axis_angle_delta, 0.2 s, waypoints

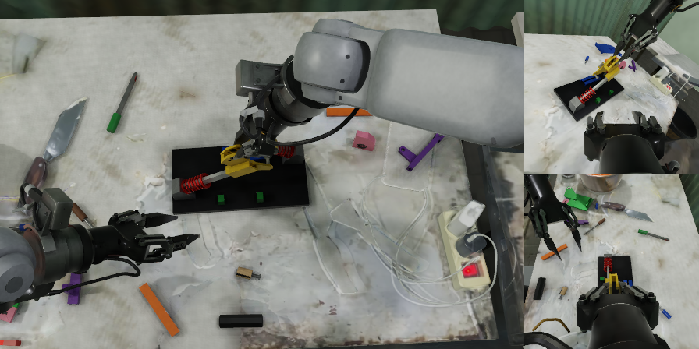R 475 17 166, 1 43 -91, 100 2 2, 18. L 359 110 132, 30 -72 -62, -65 -63 42, 61. Camera 119 -7 996, 35 -2 -94, -5 -100 0

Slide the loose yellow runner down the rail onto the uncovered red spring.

right position: 0.0 0.3 -0.3; rotation: -0.26 0.25 -0.93 0.2; gripper: 0.0
left position: 0.0 0.0 0.1; rotation: 0.48 -0.87 -0.14 0.2; gripper: 6.2
